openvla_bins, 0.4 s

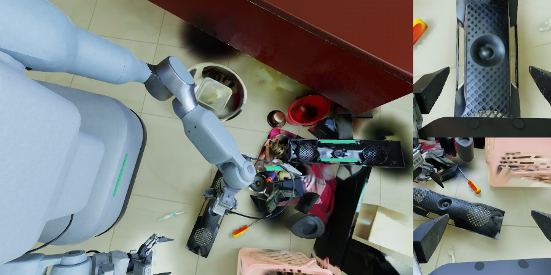R -116 406 701, 81 18 56, -6 97 -22, 101. L 42 290 875, -20 60 77, -92 -39 6, 96. Camera 1002, 0 -19 -98

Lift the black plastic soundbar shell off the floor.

128 128 128 128 128 128 255 120 155 152 128 128 128 239
